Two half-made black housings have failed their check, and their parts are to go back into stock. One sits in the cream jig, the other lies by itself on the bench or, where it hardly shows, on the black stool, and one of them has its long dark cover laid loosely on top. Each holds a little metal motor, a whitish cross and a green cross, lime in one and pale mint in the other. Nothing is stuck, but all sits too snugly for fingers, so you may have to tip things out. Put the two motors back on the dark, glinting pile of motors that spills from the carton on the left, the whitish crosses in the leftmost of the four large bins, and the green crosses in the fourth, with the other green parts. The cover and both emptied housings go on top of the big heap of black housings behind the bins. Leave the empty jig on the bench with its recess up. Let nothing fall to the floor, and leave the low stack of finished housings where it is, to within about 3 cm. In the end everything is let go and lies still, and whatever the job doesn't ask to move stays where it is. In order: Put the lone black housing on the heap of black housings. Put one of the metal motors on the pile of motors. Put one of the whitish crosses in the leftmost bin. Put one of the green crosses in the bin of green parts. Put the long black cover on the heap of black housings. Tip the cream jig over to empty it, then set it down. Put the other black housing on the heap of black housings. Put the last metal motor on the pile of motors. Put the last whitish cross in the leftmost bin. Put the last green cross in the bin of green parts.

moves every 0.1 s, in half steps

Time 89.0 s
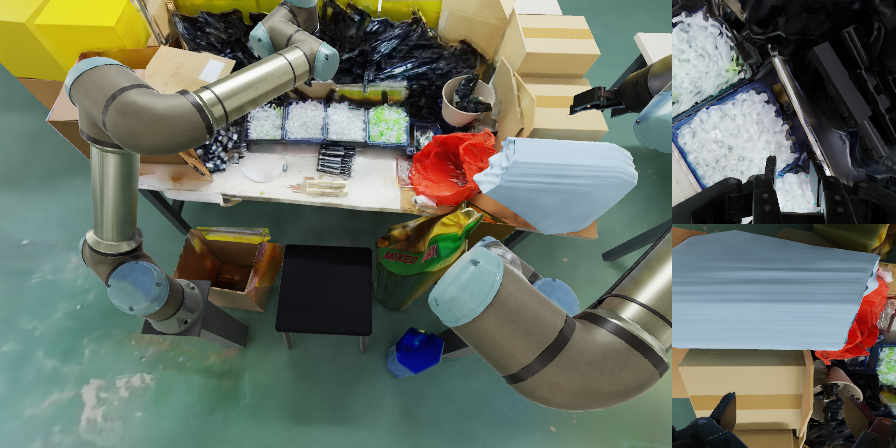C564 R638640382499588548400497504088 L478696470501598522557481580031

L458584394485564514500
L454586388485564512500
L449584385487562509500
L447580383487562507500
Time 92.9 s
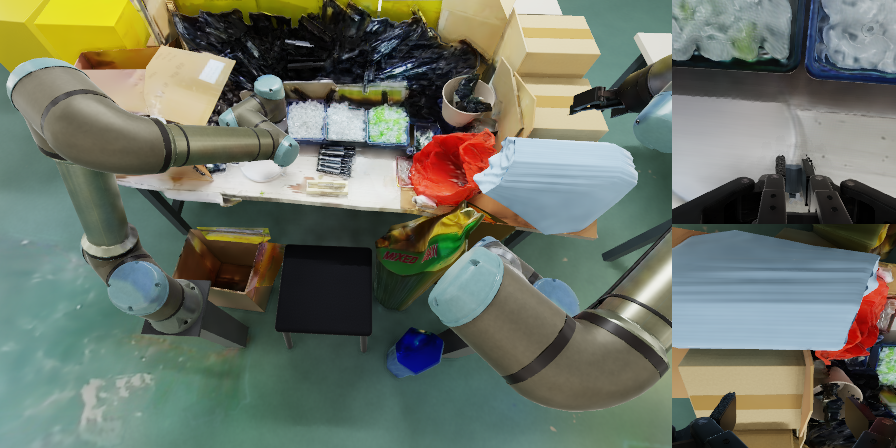C564 R638640382499588548400497504088 L450736422496600497600504500016

L441406514484528516490
L433412515480532518490
L433412517480532520490
L433412517480534520490
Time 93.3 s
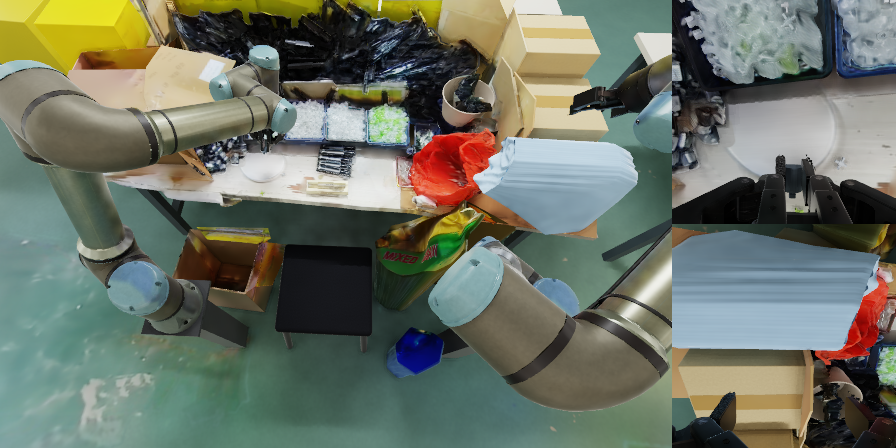C564 R638640382499588548400497504088 L438720424482597486597514479016

L433410517482534520490
L459444510489520511490
L483474506496508504490
hold
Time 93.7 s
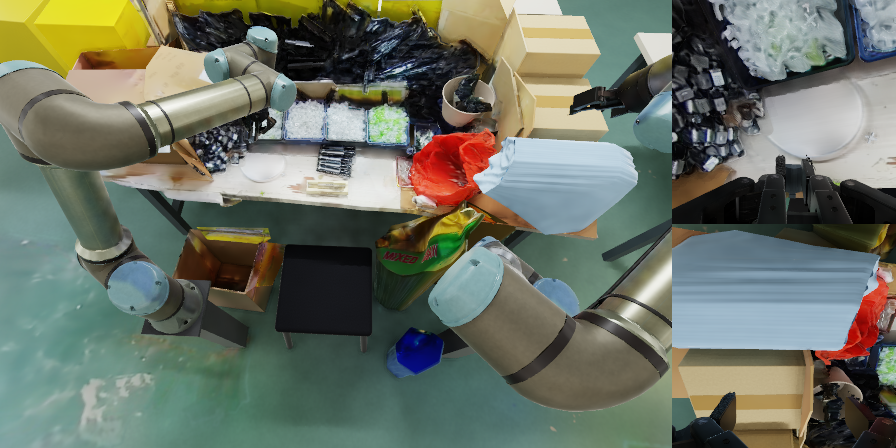C564 R638640382499588548400497504088 L432711426474595482592519467015

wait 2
L490504503498504502490
L465518508493516511490
L431538514486534524490
L402552521479550532490
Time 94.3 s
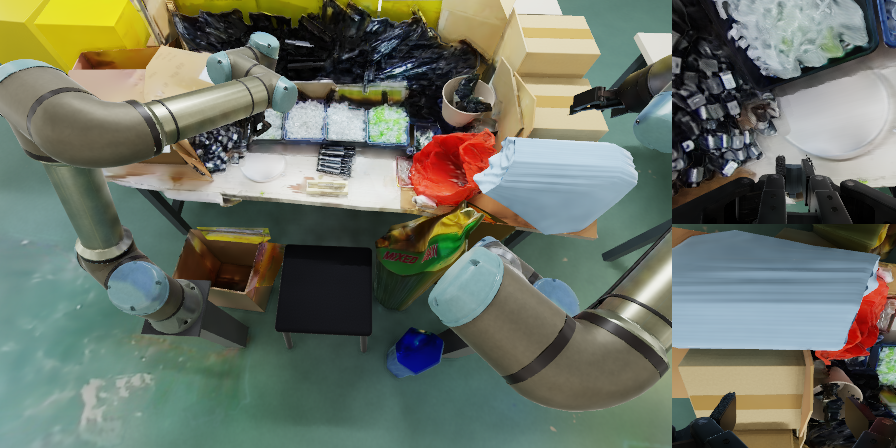C564 R638640382499588548400497504088 L426714427467592482588523458015

L384556525470560539490
L376554526462562540490
L382546525458562541490
L398536525458556535490
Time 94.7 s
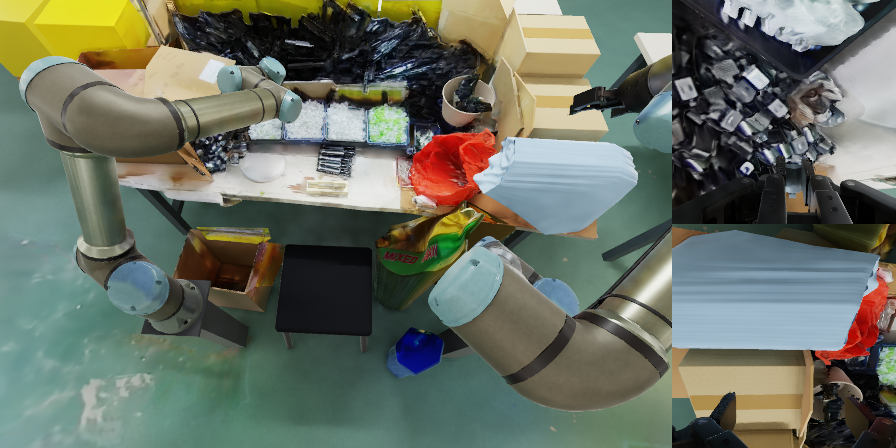C564 R638640382499588548400497504088 L402724432435574482553528420016

L420526521463544528490
L449516514474528519490
L477506509489512507490
L494502503
